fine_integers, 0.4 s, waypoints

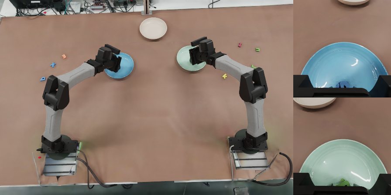R 539 -284 34, 65 29 -70, 41 -91 0, 43. L 501 224 34, 60 -37 -71, -52 -86 0, 43. Camera -106 6 1023, 36 2 -93, -1 -100 -3
53855,-28419,3376,-26994,-5759,-11248,4310,50071,22427,3416,26267,-7317,10810,4287

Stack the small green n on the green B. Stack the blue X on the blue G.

54678,-29338,7790,-26721,-5191,-12238,4307,51240,24166,9932,25790,-6661,12113,5324
